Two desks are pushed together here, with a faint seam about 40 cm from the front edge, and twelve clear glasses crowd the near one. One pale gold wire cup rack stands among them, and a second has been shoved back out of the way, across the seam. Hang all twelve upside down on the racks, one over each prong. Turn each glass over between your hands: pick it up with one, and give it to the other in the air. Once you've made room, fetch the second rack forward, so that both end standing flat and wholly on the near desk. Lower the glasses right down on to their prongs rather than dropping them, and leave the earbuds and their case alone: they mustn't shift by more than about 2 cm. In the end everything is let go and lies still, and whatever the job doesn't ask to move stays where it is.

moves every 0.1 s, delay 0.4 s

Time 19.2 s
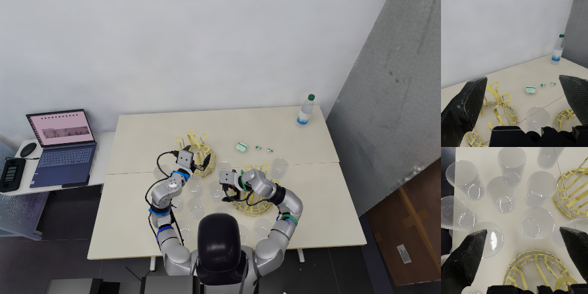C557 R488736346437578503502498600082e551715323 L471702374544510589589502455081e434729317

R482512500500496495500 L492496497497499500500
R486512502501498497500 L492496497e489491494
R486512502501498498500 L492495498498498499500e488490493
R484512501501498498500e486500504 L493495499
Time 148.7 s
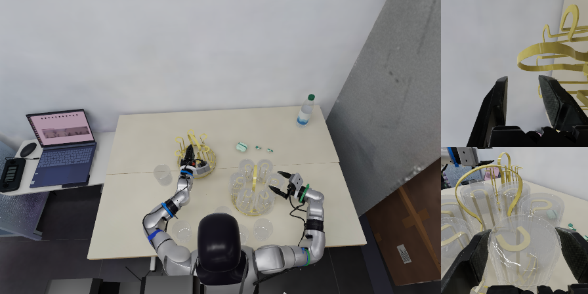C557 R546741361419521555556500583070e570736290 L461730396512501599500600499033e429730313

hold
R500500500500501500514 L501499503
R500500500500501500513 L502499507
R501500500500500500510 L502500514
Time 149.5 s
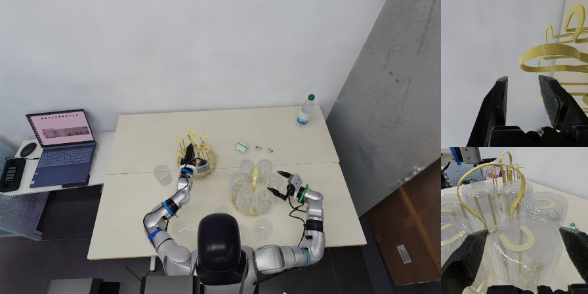C557 R545741361419522555556500583082e570736290 L461729398513500599500600500033e431729315

R513493490 L501506525
R516490489 L499506519
R517489488 L501505515
R518489488 L499505509
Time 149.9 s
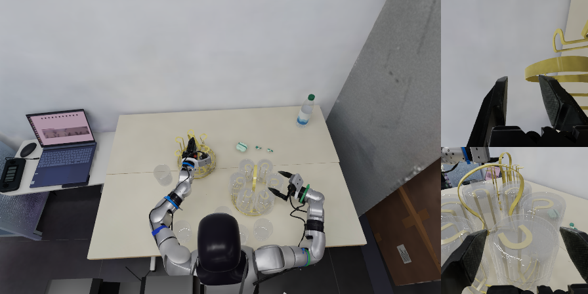C557 R547740360419521555556500583082e571735289 L463728407514499599500600501033e437728319

R517489488 L501504505
R512492492 L501503501
R510493493 L502502500499501499467
R510493493 L503502500499501499467
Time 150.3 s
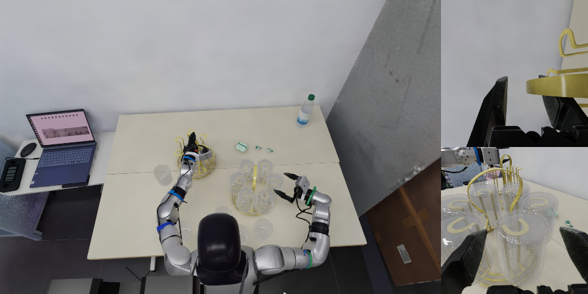C557 R552738356419521555556501583082e572733287 L463729412514500599500600500033e442726322

R511493493 L503502500499501499481
R509494494 L502500500500500499494
R508496495e503490495 L502501500500500500494
R507496495e504489495 L501501500500500500494
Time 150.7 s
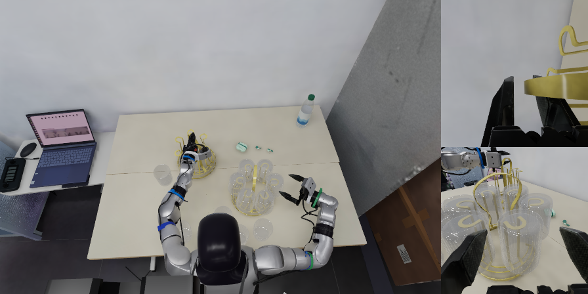C557 R556735354419521555556500583082e573731285 L463729413513501599500600499007e443726322

R507496495
R507497495
R506498496
R504498498
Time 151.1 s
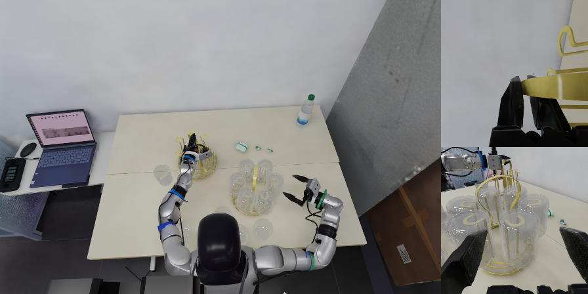C557 R559733352419521555556500583082e574729285 L463729413513500599500600500007e443726322

R502499499
R502499499
R502499499
hold
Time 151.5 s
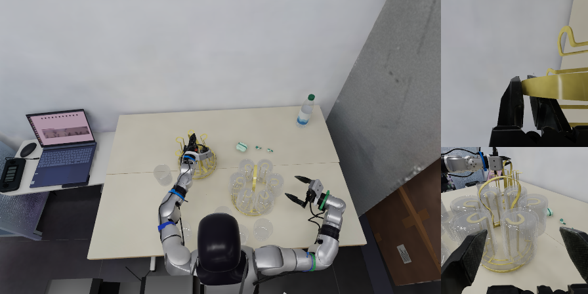C557 R560733351419520555556500583082e574728284 L463729413513500599500600500007e443726322

hold
hold
hold
hold
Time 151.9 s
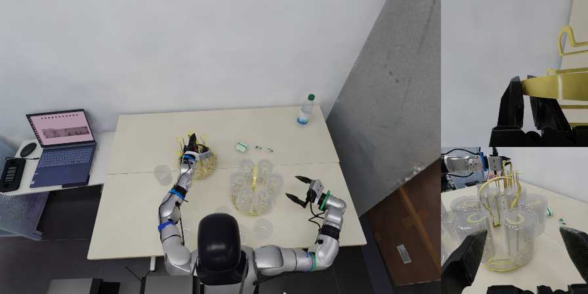C557 R561732350419521555556500583082e574727284 L463729413513500599500600500007e443726322

hold
R491497503500497498500 L501493500
R482494505501494496500 L500487500
R469491506501489494500 L500478500
R463491506501487492500 L498471500
R472494504500491493500 L497472500503499500494
R471496503500491493500 L498469499505501499494
R467494502500489492500 L498468497505503499494
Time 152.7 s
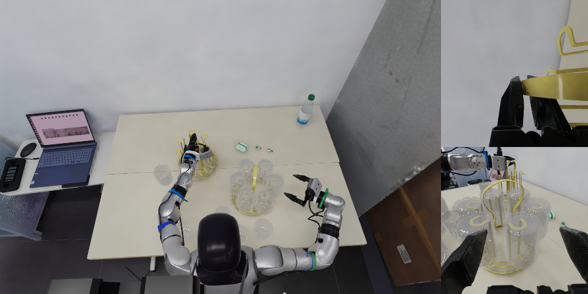C557 R556730351416522550551496586082e574726285 L464728413515504599500600496007e443725323

R464492503501488491500e500486513 L498467496505504499494
R464494500500487490500 L500468492505508499494
R462494498500487491500 L504471487505512498494
R464494497501488492500 L504473486505513498494
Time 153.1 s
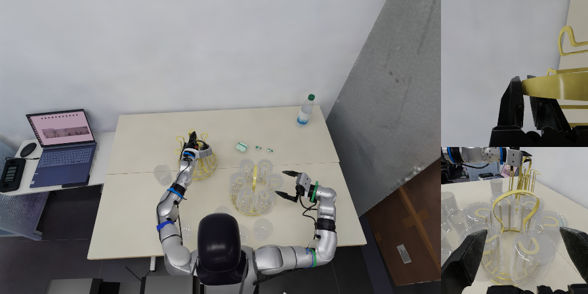C557 R545726352412528539538490592082e574723288 L463724412516506599500600494007e441722322

R465498494500488491500 L508478483505515498494
R464499492500487489500 L507482480504516498494
R469500493500489489500 L503483482504513498494
R469504490500489488500 L504483478504514497494
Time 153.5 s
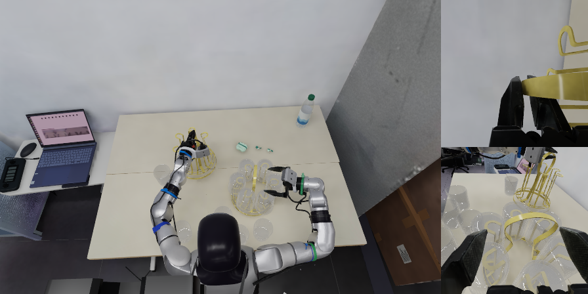C557 R532722351411537526521484596082e574719294 L464718409527505596498600495007e436720320

R467508488500488487500 L506483475504516496494
R471507489500489490500 L505484477504514496494
R472510488500489489500 L504484475504514496494
R470512485500488487500 L502484471504515496494
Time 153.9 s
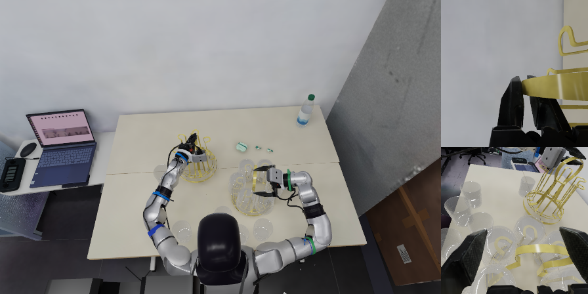C557 R520720347413547513504480598082e572716299 L467717402544506590497600495007e431719317

R474510487500490489500 L499484475504513496494
R475514485499490488500 L500484470504514495494
R473515484500489486500 L499485465504516494494
R477512486501490488500 L498486470504513495494
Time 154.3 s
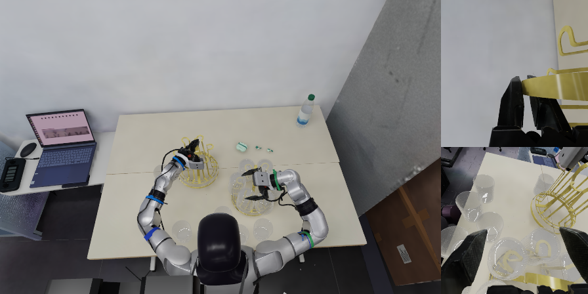C557 R509721342418557500485479597082e569715304 L469718393559506580496600495007e426719313

R480514487501491488500 L495485469504513494494
R479516486501490487500e485491518 L493485465504514494494
R480513486501490489500e485490517 L490486468504512495494
R480516485501490487500 L489488468504511494494
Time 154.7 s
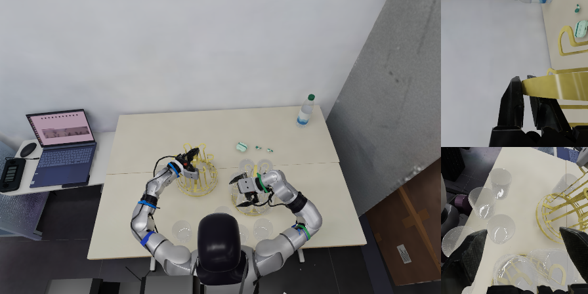C557 R500725335428568489468481593082e565713311 L470719383573507568495600494007e421719308

R478520482500488485500 L485489467504511493494
R482515487502490488500 L485490476504508495494
R484519488502491487500 L488493481504507495494
R482521485503490485500 L486496485504505494494
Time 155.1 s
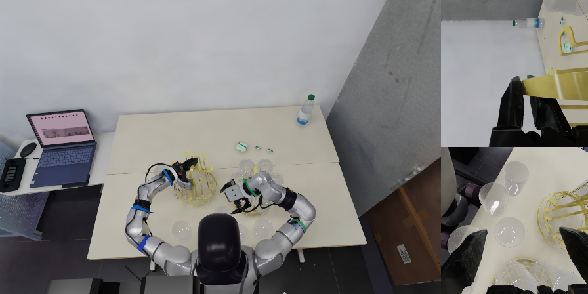C557 R494729329439577482455485588082e560710317 L468720371583506556496600495007e418719304

R477525481504486483500 L488507489503502496494e498512494
R480528485504488483500 L491511496503500496494e499514496
R488521493503493488500 L494501502504498496494
R491519497503497492500 L495495503505498496494
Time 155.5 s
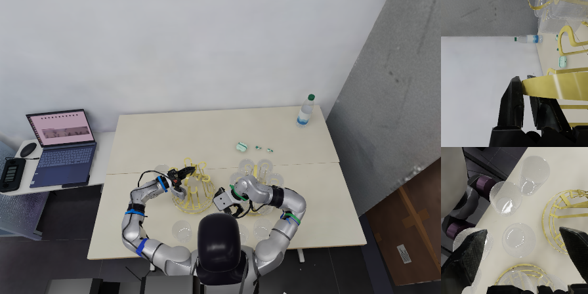C557 R487735321455585474439492579082e551708323 L466722363589504546497600496007e416720301

R492518499503498494500 L495496503503497497494
R490519497504496495500 L495497502503498496494
R491516499504497496500 L496498502502498497494
R494510503504499498500 L495498503502498497494
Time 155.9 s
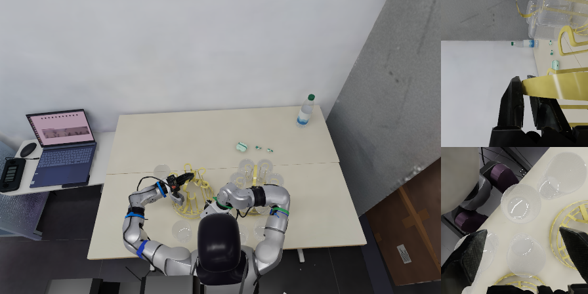C557 R482743315472591471430502571082e540707328 L464728361589505545497600496007e416723300

R495509503503500499500 L495499502501498498494
R496508504503500499500 L495499503501498498494
R496509503503500500500 L495500502
R496509503503500500500 L495501502
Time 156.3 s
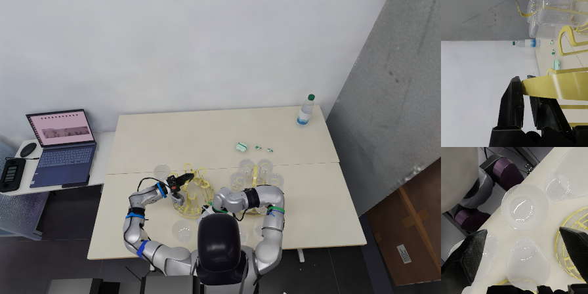C557 R480748313478593470427505568082e536709329 L464729361589502545499600498007e417724300

R496509502503500500500 L495501502
R496508502503499500500 L495502502
R496506503503499500500 L495502502
R496504503503499500500 L495502502
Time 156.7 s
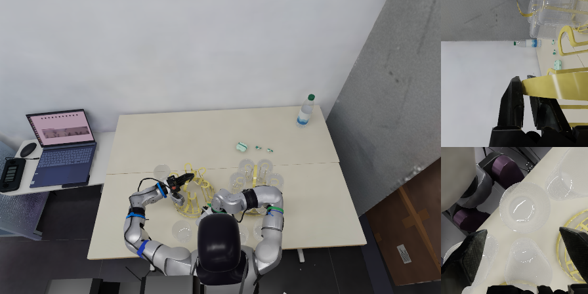C557 R480751313478593470428505569082e535710329 L464729361590501545500600499007e417724300

R496501503503499501500 L495501502
R497501503503499501500 L495501502
R497500503503499500500 L495501502
R497500503504499500500 L495501502
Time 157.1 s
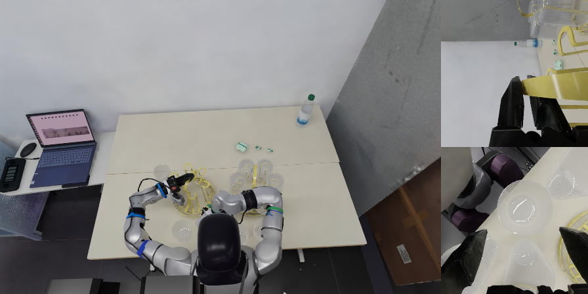C557 R480753313479593470428505569082e535712329 L464729361590500545500600499007e417725300

R498500503 L495501502
R499500502 L496501501
L498501501
hold
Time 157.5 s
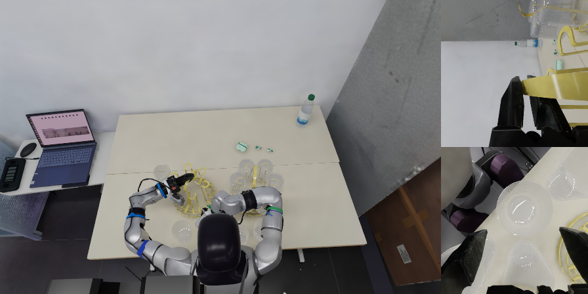C557 R479753313479593471427504568082e534712329 L464729361589500545501600499007e417725300

hold
hold
R498505498 L499501500500499500526
R496511496 L499501500500499501526
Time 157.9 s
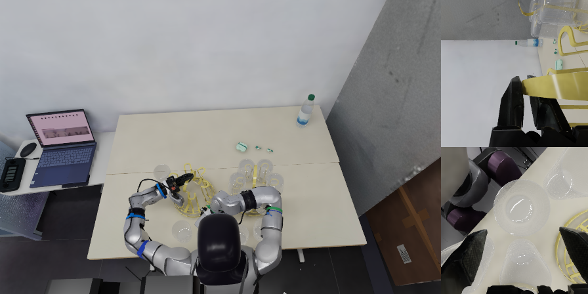C557 R479754314478594473427503569082e534712329 L464729361589499545501600499007e417725300

R494519494 L500498500501500499520
R494524493 L503495499
R493527492 L503496499
R493529493 L502497499
R494527494 L492498495
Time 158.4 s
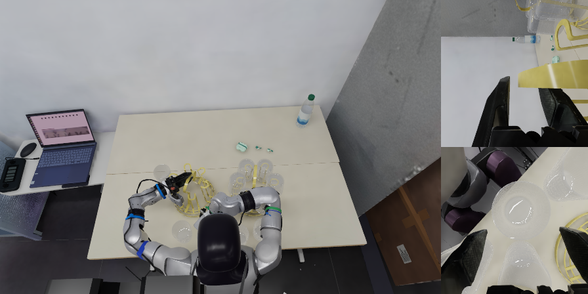C557 R478757312478594473427503568082e532714329 L462731362588502548499600498031e416725300

R494526495 L482499491
R495519495 L470500486
R497514496 L465500482
R499507498 L475501487
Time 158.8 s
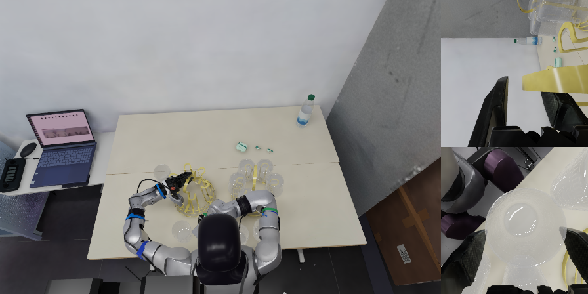C557 R475766310479594473427503568082e529719329 L463729361589499546501600499032e416725299

R500504498 L479496489
R500502498 L479491490499499499500
R500501498499500501477 L483477492500498494540
R500501498499500501477 L489465496501497488540
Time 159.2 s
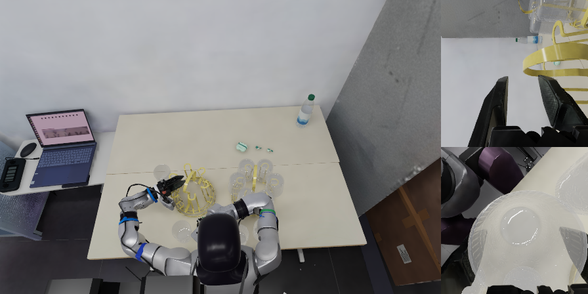C557 R474771309479594474427502569082e528723328 L453729356588499547501600500032e415723297

R500500498499500500482 L496470499501498488536
R500500498499500500482 L503472501499500486518
R500501498499500500482 L508469503499502483507
R500490498 L514466502498504479500
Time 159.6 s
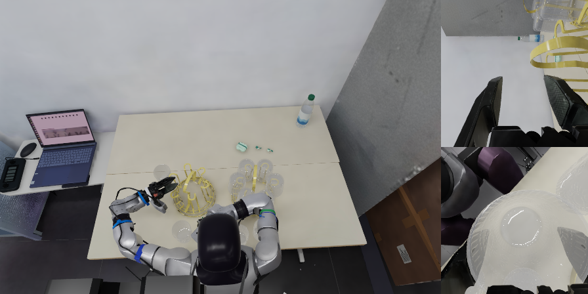C557 R474772309478594474427502569077e528723328 L447721353588494548506600502064e414720295

R500480498 L517470501496507477500
R500464500 L518473498494509478500
R500455502498500502490 L517473496493510478500
R501453506496502506490 L513479495493510482500
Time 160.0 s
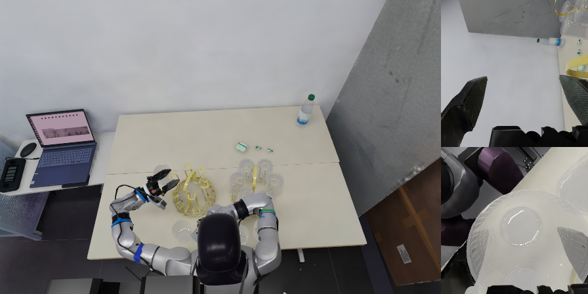C557 R474772309478594474428502569077e528722329 L450710354586476545525597503081e413717295

R501455508493503510490 L510483495494509484500
R499455509493502512490 L508485495494508486500
R497467506495501509490 L505491497495505491500
R498467507496502510490 L505491496495506492500
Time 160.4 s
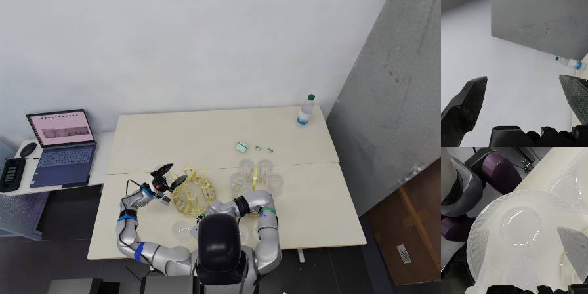C557 R474759310476593473429502570077e529717329 L457700352582457537548587494081e414717297

R501462508495503513490 L504489495495507491500
R502457510494504515490 L505486493495509489500
R502455510494504517490 L505486492494510488500e501506501
R504455510494505517490 L505486490493511487500e501507500
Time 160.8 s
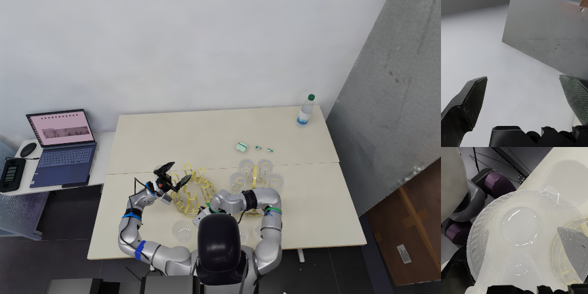C557 R475748313466588467431500572077e536714329 L460695350579448532558580486081e415717298

R504460510495504515490 L504487491494510488500
R506459509495504516490 L503485490494511489500
R507457511494505518490 L503486490493512488500
R507462510495505516490 L502489491493510490500
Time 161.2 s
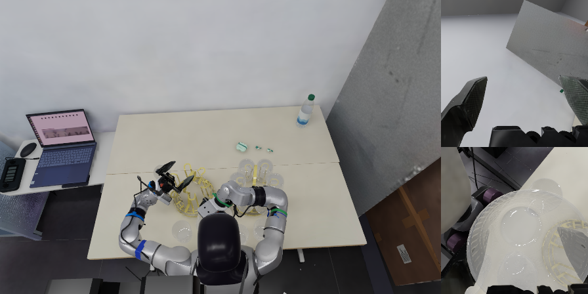C557 R476734317449578464437495578077e542713327 L462690347575439526567570474081e415717298

R507461509496504516490 L502490490493511490500
R510459510496504518490 L503490489492513490500
R509464509496504516490 L502492491493511492500
R511463508496504517490 L502493489492512492500
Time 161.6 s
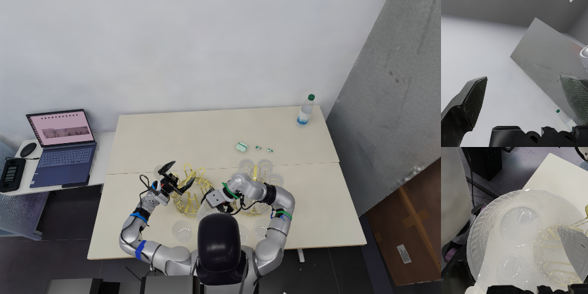C557 R479723321434566462444491582077e548713325 L464684343568430520572558461081e415718298

R513460509495505518490 L502494487491513492500
R511465508496504515490 L502495489492511493500e498505496
R512464508496504516490 L503497488491512493500e498506495
R515462510496504519490 L504496486491514493500
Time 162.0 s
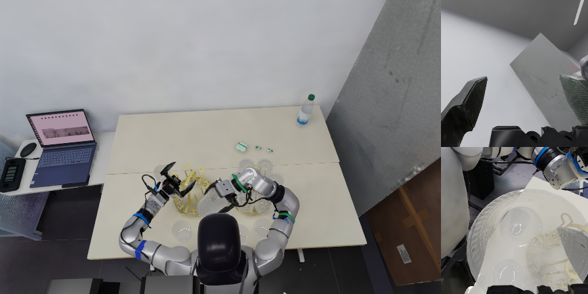C557 R482712325422551463451487586077e551714323 L464681339563424517571547447081e415718298

R513469508497504516490 L505497488493512495500
R515469508497504517490e509501493 L507503490491513496500
R518466508496505519490e510502491 L511509489488515497500
R524466509495506523490 L517515489484518497500
